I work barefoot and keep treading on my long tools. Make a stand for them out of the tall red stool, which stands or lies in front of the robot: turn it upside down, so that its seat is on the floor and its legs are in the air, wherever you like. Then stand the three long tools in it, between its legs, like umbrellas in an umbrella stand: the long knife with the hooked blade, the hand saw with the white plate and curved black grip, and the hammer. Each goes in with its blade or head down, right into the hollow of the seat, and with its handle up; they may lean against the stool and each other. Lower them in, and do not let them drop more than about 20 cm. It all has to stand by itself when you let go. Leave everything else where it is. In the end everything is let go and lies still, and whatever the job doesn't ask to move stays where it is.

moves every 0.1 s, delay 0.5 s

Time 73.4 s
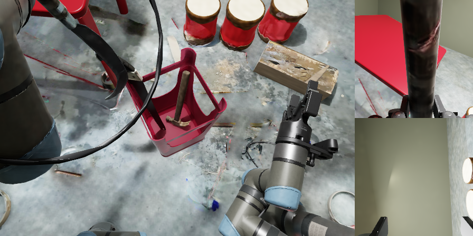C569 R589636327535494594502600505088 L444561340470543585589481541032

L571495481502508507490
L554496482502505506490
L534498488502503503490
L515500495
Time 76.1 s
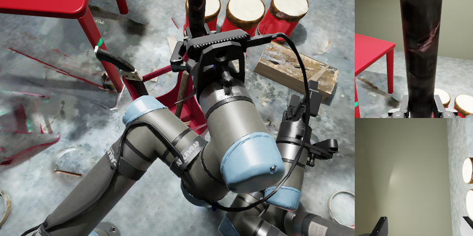C569 R589636327535494594502600505088 L509597333483525595597490520032

L474560467503500497490
L474555468503500497490
L474550469503500497490
L475543471503500497490
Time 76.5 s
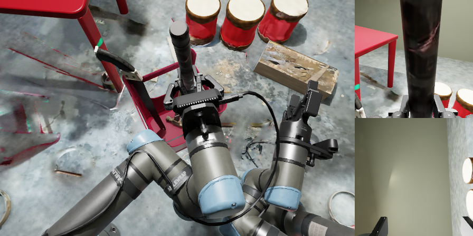C569 R589636327535494594502600505088 L504622324484520597597485519032

L476537474502500498490
L480529478
L485522484501500499490
L491513490
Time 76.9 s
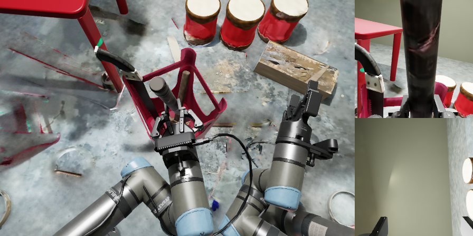C569 R589636327535494594502600505088 L495642312485517597596481518032

L496506496
L499501498
hold
hold
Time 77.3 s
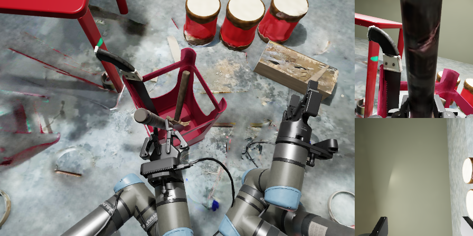C569 R589636327535494594502600505088 L487654304485516598596479518032

hold
hold
L500500500500500500525
L500500500500500500525
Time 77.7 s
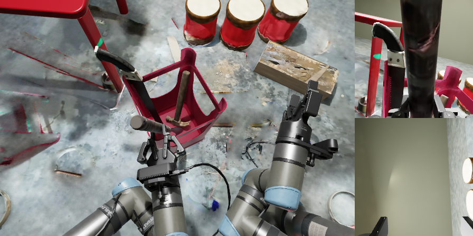C569 R589636327535494594502600505088 L486655303485515598596478518032

L500500500500500500525
L500500500500500500518
L500500500500500500506
hold
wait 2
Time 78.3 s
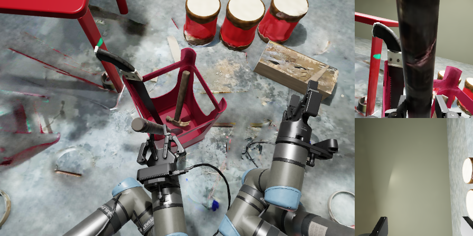C569 R589636327535494594502600505088 L486655302485515598596478518050

hold
hold
hold
hold
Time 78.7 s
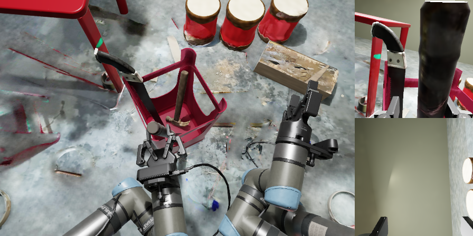C569 R589636327535494594502600505088 L486655302485515598596478518057

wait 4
L496499491
L483495469
L465494441
L448495424
L441501424
L444505438
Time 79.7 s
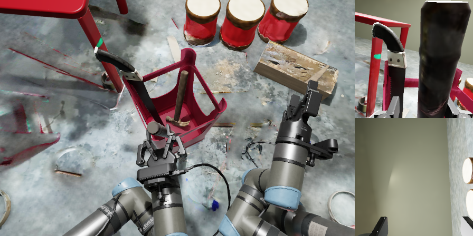C569 R589636327535494594502600505088 L486655302485515598596478518057

L460507460
L481504483
L495502496
hold
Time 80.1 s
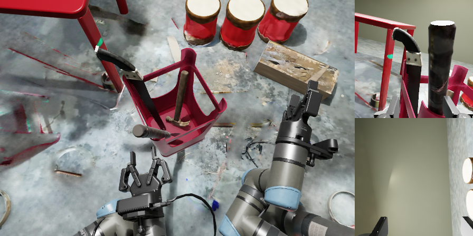C569 R589636327535494594502600505088 L471654278485515598596478518057

hold
hold
hold
hold
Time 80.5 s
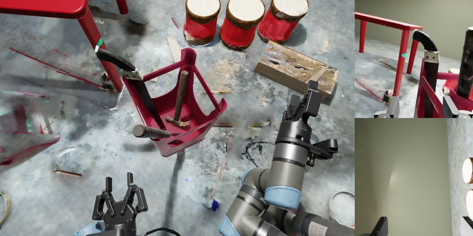C569 R589636327535494594502600505088 L461655268485515598596478518057

hold
hold
hold
hold
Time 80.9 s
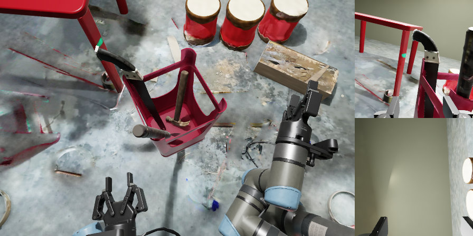C569 R589636327535494594502600505088 L461655268485515598596478518057

hold
hold
hold
hold
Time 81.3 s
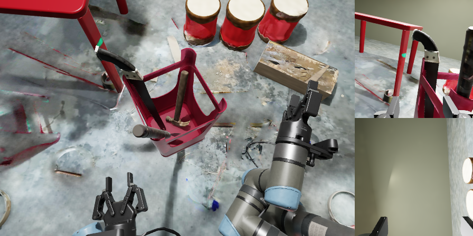C569 R589636327535494594502600505088 L461655268485515598596478518057

done
